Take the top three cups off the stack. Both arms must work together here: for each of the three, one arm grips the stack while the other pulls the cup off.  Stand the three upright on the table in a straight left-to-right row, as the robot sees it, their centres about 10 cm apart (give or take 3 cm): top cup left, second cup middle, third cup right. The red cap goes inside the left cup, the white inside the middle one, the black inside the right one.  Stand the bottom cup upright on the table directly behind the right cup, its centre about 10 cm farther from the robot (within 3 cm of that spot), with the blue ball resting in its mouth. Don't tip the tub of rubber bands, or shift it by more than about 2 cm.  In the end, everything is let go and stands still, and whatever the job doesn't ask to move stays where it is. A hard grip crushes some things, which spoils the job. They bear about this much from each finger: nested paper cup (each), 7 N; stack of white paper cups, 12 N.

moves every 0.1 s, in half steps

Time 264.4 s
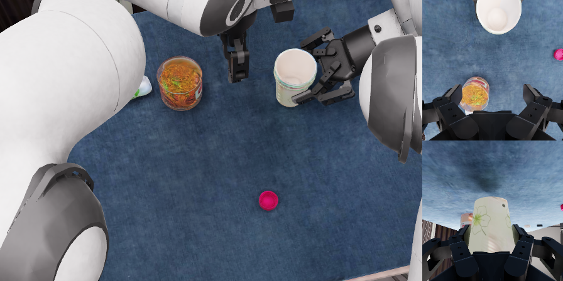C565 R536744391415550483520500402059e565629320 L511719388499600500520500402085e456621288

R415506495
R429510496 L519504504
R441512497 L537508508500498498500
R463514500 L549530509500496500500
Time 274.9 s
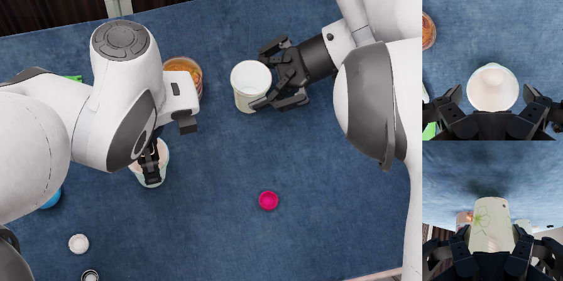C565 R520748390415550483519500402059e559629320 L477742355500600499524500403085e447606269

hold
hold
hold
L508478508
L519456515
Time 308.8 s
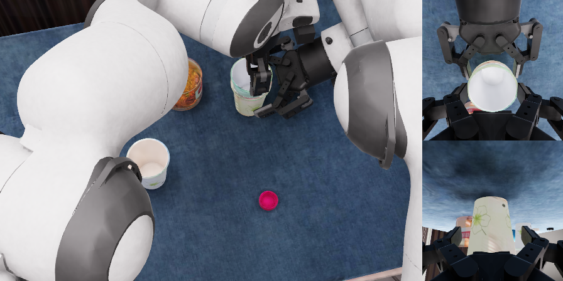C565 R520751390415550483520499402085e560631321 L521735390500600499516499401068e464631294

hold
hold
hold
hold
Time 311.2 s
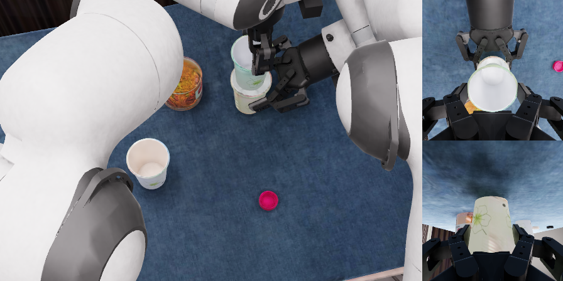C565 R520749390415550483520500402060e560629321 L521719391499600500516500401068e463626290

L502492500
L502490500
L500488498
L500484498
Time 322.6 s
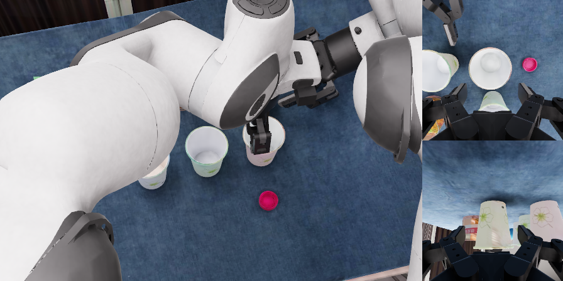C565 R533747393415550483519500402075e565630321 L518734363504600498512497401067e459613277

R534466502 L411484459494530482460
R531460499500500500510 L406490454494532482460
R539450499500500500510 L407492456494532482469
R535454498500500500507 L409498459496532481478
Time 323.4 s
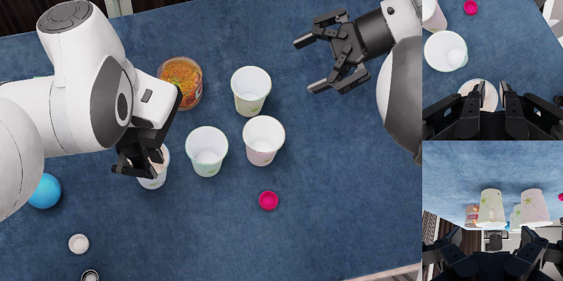C565 R542736394415550484519500402085e569626318 L478733346524596483463492407022e444603263

L407512458496532483500
L408516461494532482500
L412518462494532482500
L416528464494532482500
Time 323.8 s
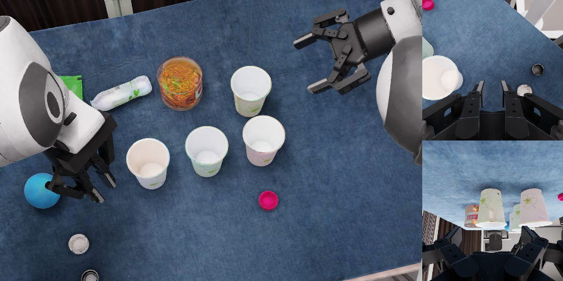C565 R542736394415550483519500402085e569625318 L458738337530591472441495419022e439603263

L420536465495530485500
L438542476495526487500
L455542483496522489500
L477536493498516491500
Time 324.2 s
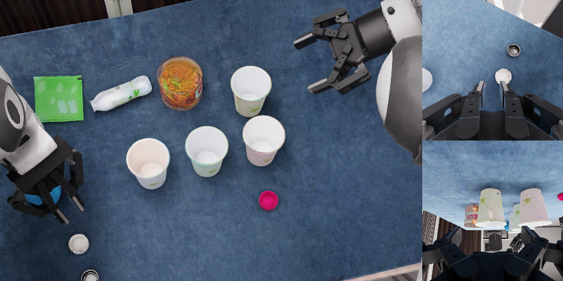C565 R542736393415550483519500402085e569625317 L446746332533587464427499431022e433607269

L489530495499512494500
L498514502500506498500
L502504502
L502496502
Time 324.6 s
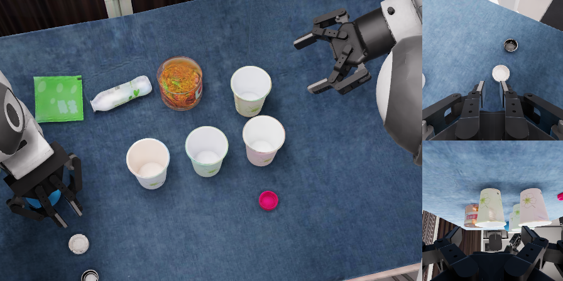C565 R542736393415550483519500402085e569625317 L445749332533587463425500434022e432609272

hold
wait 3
L514504483
L528510469
L525510473
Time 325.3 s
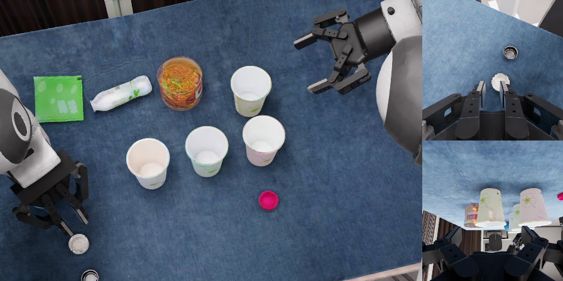C565 R542736393415550483519500402085e569625317 L448750328532587462425499434022e432608271

L516514485
L510518492
L513522489
L512520492
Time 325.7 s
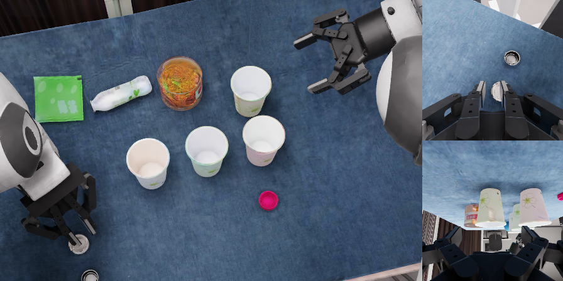C565 R542736393415550483519500402085e569625317 L450754325532587462425499434022e433608271

L504514499
L502514502
L502514502
L500514502
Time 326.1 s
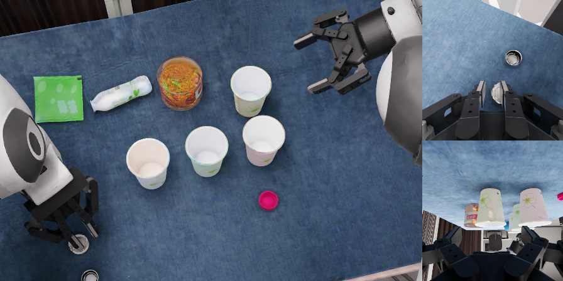C565 R542736393415550483519500402085e569625317 L451756324532587462425499434022e433609273

L499514504
L499514504
L501508504
hold
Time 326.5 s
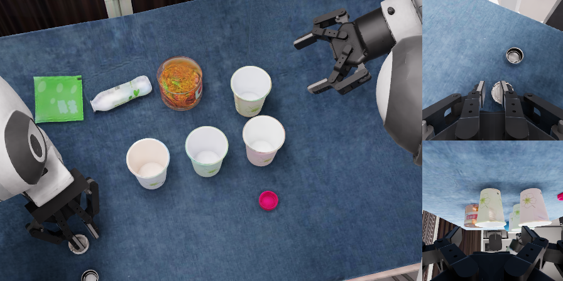C565 R542736393415550483519500402085e569625317 L451758325533587462425500434022e432610274

L500500502500500500478
L500500500500500500478
L500500500500500500482
L500500500500500500491
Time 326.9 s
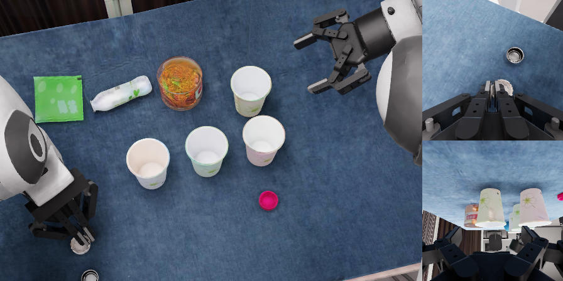C565 R542736393415550483519500402085e569625317 L451758325533587462425500434005e432610274

hold
hold
L500480500
L502458502
L519428515504498499496
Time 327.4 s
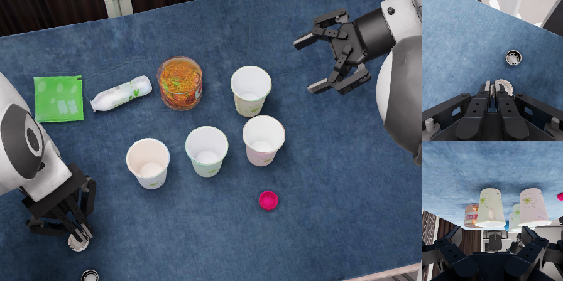C565 R542736393415550483519500402085e569625317 L451752326533587463425500434005e434608271

L535418524506498499496
L558426536508498500496
L564436543508498502496
L572450551508496502496
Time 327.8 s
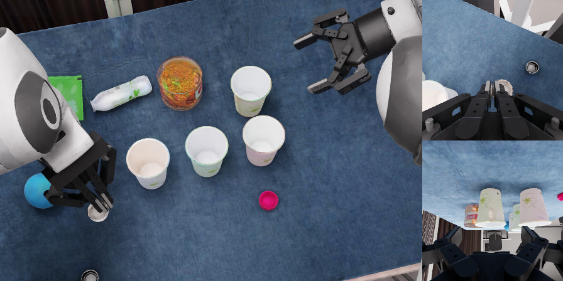C565 R542736393415550483519500402085e569625317 L463737334533589469426504433005e439603263

L574454552506496501496
L578460555506498499496
L577466557508498500496
L579474559508496500496
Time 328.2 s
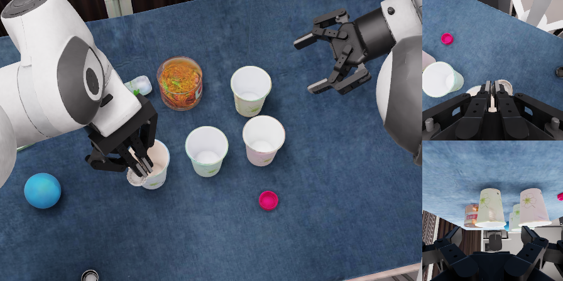C565 R542736393415550483519500402085e569625317 L479729346533591475427508432005e442604264

L581480559508496500496
L579490559506498499496
L577498559506498501496
L560514551506498501496
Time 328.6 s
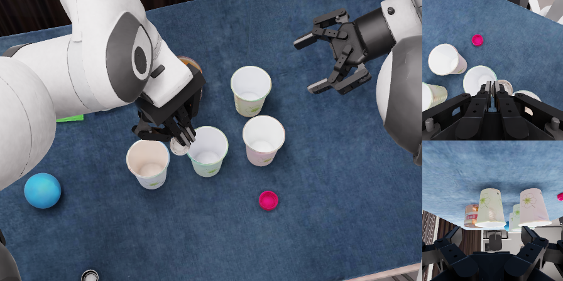C565 R542736393415550483519500402085e569625317 L496727357533592480428511431005e445607271

L550522540506498501496
L526528522
L513526513504498501496
L503514507
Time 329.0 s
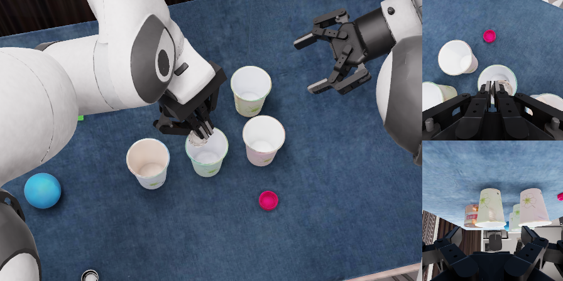C565 R542736393415550483519500402085e569625317 L501732362533593483429513431005e446611277

L500504502
hold
hold
L500514500
L500528500
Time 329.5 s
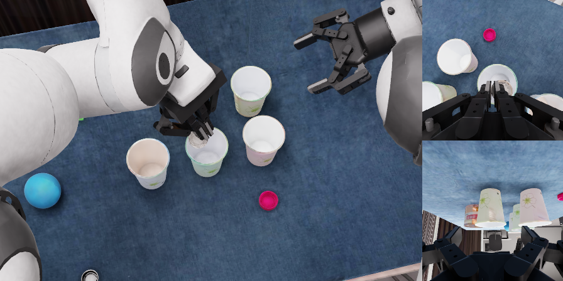C565 R542736393415550483519500402085e569625317 L501734361533593484429513431005e446611277

L502542498
L504540499
L504522501
L504516501
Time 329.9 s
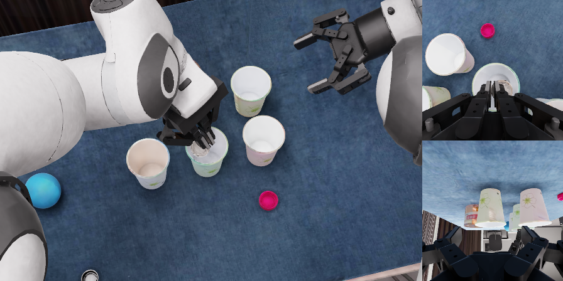C565 R542736393415550483519500402085e569625317 L502740361533593484429513431005e446614281

L504516501
L504522499
L504518499
L502508500
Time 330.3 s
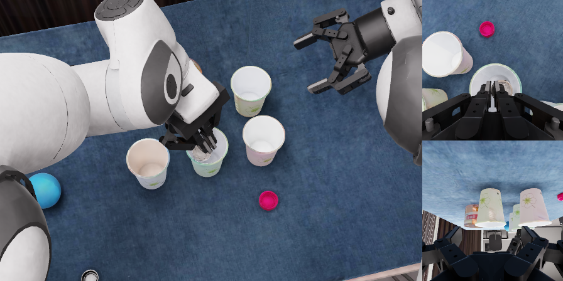C565 R542736393415550483519500402085e569625317 L503744361533593484429513431005e446615283

L504508501
L504514501
L504518499
L504512501
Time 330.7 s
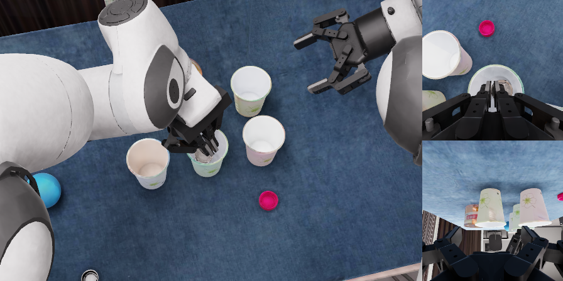C565 R542736393415550483519500402085e569625317 L503746360533593484429513431005e446616284

hold
hold
L500500502500500500514
L500500502500500500506
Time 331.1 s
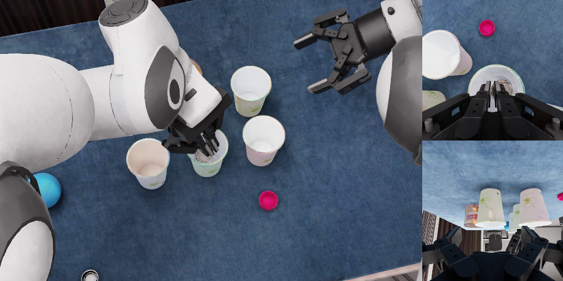C565 R542736393415550483519500402085e569625317 L503746360533593484429513431010e446616284

hold
hold
hold
hold
L493478503
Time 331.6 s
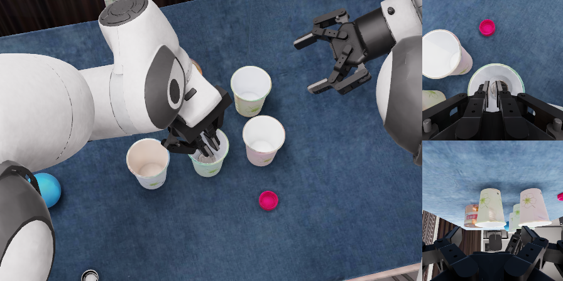C565 R542736393415550483519500402085e569625317 L503746361533593484429513431010e446616283

L487456505
L485440505
L490444500
L478468479496498499500
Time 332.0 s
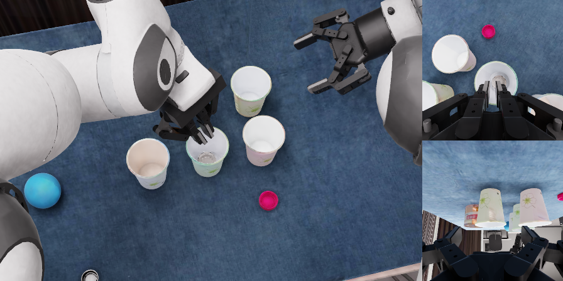C565 R542736393415550483519500402085e569625317 L500735361533593483429513431010e445612278

L459482462494496499500
L434494440494494499512
L424496429493492496512
L421500423493492496508
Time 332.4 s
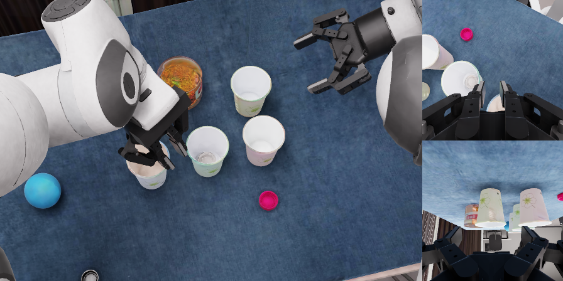C565 R542736393415550483519500402085e569625317 L487734349534592480433509427022e443606269

L420504428493492496500
L422508429492492498500
L422510427493492496500
L420514426493492496500
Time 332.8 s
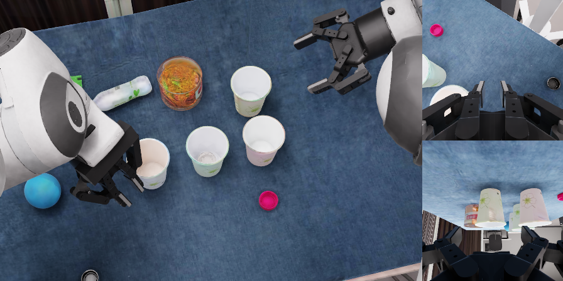C565 R542736393415550483519500402085e569625317 L469736334537590476438505422023e441602260

L422518429493492496500
L425526434492494498500
L428530436492492498500
L443536446494494499500
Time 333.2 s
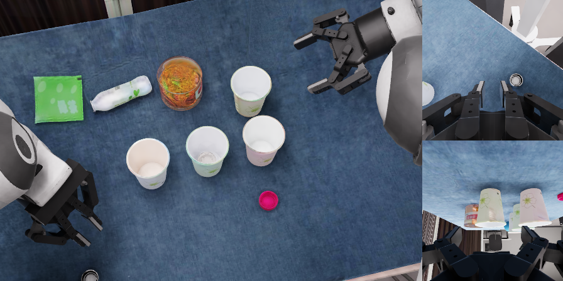C565 R542736393415550483519500402085e569625317 L454742320540587473442501418023e439601256

L454538457497496497500
L476538478498496500500
L488534491
L498518500
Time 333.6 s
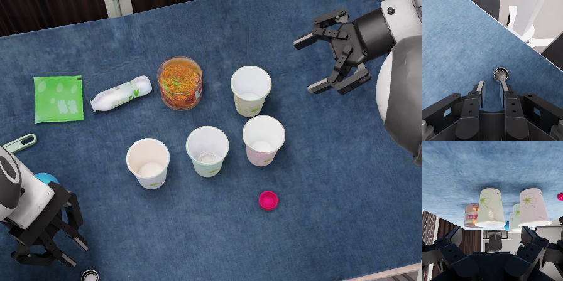C565 R542736393415550483519500402085e569625317 L449749316541587472444500417023e436602259

hold
hold
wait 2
L520504486
L534508477
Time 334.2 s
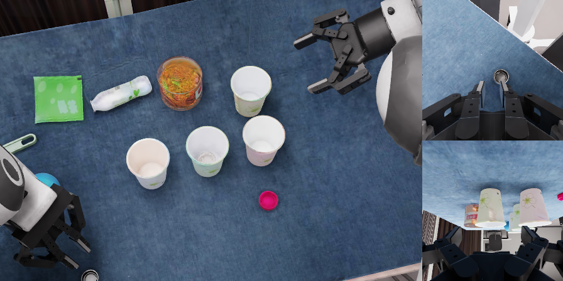C565 R542736393415550483519500402085e569625317 L451750314541587472444500417023e436602260

L530508478
L517514489
L508520494
L512524492
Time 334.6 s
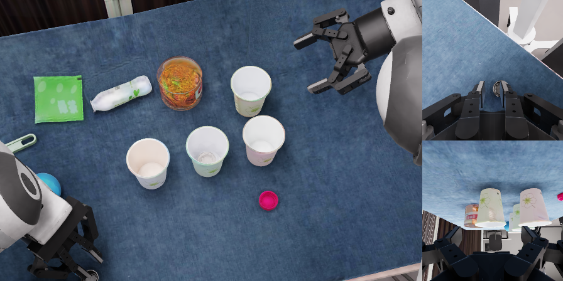C565 R542736393415550483519500402085e569625317 L455753311541587472444500417023e437602260

L512518494
L504512499
L500514500
L500514500
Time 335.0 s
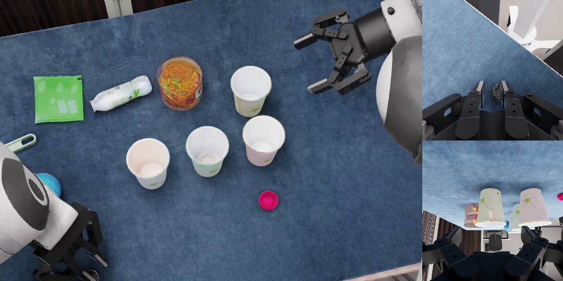C565 R542736393415550483519500402085e569625317 L456756311541587472444500417023e437603262

L500514502
L499514504
L502512502
L502506502
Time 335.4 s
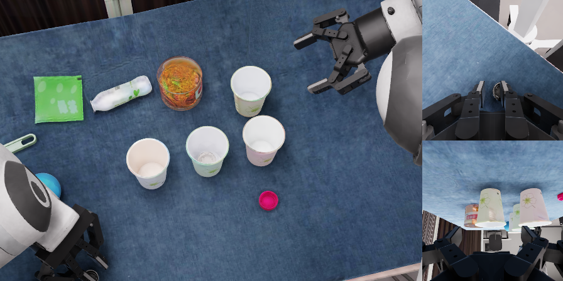C565 R542736393415550483519500402085e569625317 L456758311541587472444500417023e436604265

L500500502
L500500502498500500478
L500500500498500500478
L500502500498500500482
